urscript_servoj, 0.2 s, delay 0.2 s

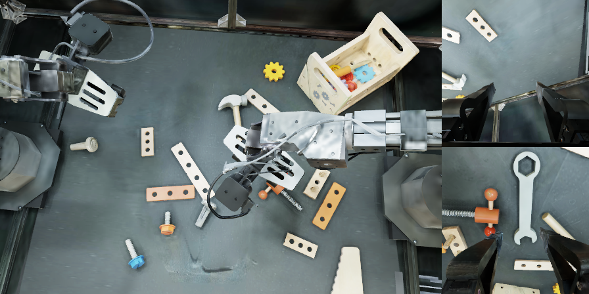R joints -4 11 14 1 64 -61, 29 -86 82, -1 -1 -100, 55 84 -2, 44. L joints 13 -24 41 26 61 -62, 138 228 167, 42 -15 -89, 43 90 5, 60. Camera -122 -21 711, 29 3 -96, 9 -100 0
servoj([-0.0708, 0.1878, 0.2471, 0.0159, 1.1205, -1.0579]) # right
rq_move(69) # right
servoj([0.2253, -0.4267, 0.7096, 0.4528, 1.0601, -1.0768]) # left
rq_move(0) # left

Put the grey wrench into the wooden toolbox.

servoj([-0.0592, 0.2394, 0.2250, 0.0044, 1.0822, -1.0520]) # right
rq_move(66) # right
